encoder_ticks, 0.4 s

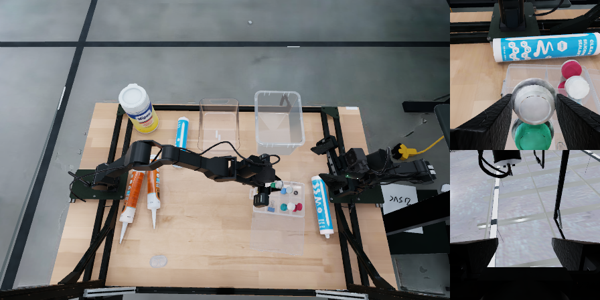R joints 6 0 1 31 1 5, -13 -258 326, -5 85 53, -99 -13 10, 80. L joints 1 133 96 9 3 2, -18 -181 107, -8 -88 -48, -100 8 1, 34. Camera -289 9 1040, 40 0 -92, 1 -100 0
2116,2048,2062,2400,2062,2109,80,2056,3566,3141,2147,2086,2074,34

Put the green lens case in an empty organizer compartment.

2116,2048,2062,2400,2062,2109,80,2062,3583,3146,2171,2097,2084,0
